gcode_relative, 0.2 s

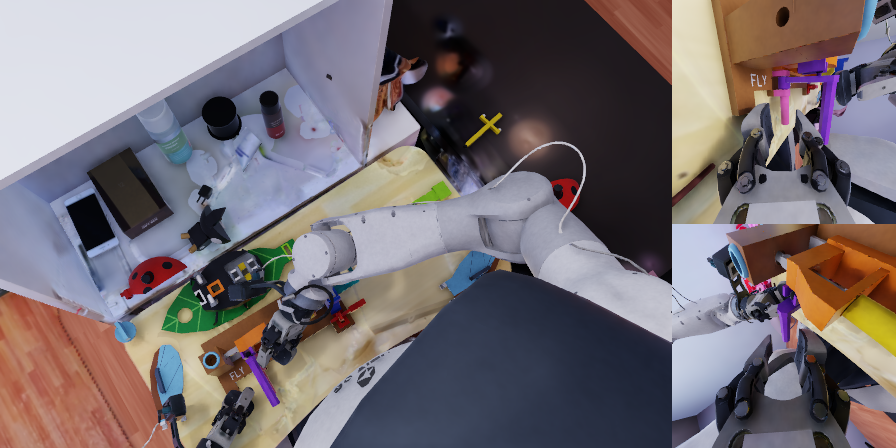R 255 104 105, -30 75 -59, -1 -62 -78, 31. L 234 179 33, 45 -80 -41, -4 -47 88, 30. Camera 131 39 1150, 25 -17 -95, -57 -82 0

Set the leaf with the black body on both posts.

T1 G91 G1 X4.4 Y-6.0 Z7.6 A-0.3 B-2.7 C2.7 S31.4
T2 G91 G1 X-0.3 Y10.7 Z1.6 A-1.3 B2.3 C3.2 S31.1
